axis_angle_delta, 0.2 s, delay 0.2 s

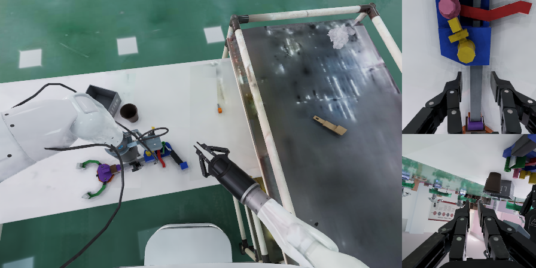R 316 -27 142, 68 57 -45, -71 68 -21, 11. L 287 202 28, -1 0 -100, -94 -34 1, 38. Camera 138 0 809, 32 -6 -95, -2 -100 5

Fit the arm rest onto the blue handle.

right position: 0.0 0.0 0.0; gripper: 1.1
left position: 0.0 0.0 -0.9; rotation: -0.57 -0.82 0.08 0.6; gripper: 3.3
